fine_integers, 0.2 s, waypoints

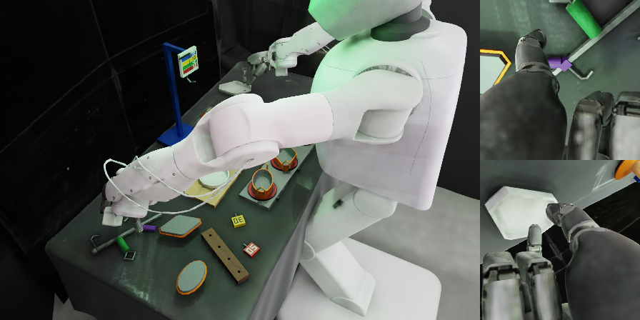R 554 -358 59, 32 38 -87, -70 71 6, 19, tips -42 -82 196, -40 -107 195, -24 -79 95, -4 -81 90, 15 -87 80. L 542 457 67, 13 30 -95, 89 -45 -2, 94, tips -59 47 196, -61 158 195, -25 78 98, -4 80 93, 15 85 83. Camera -16 879 870, 32 -66 -68, -90 -43 -2
55352,-35762,5851,-9883,24743,3410,1859,-4156,-8223,19624,-3989,-10712,19491,-2381,-7934,9532,-398,-8149,9038,1499,-8701,8047,54170,45662,6701,-24927,-15327,-4021,9394,-5918,4674,19637,-6083,15828,19507,-2524,7823,9781,-406,7993,9311,1480,8469,8287

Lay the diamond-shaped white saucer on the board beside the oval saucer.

55439,-35715,5599,-9905,24695,3421,2200,-4129,-8275,19602,-3970,-10652,19466,-2381,-7935,9531,-397,-8147,9039,1499,-8701,8047,54175,45632,6700,-24947,-15320,-4014,9400,-5920,4671,19636,-6084,15829,19506,-2522,7821,9784,-408,7997,9307,1480,8469,8287
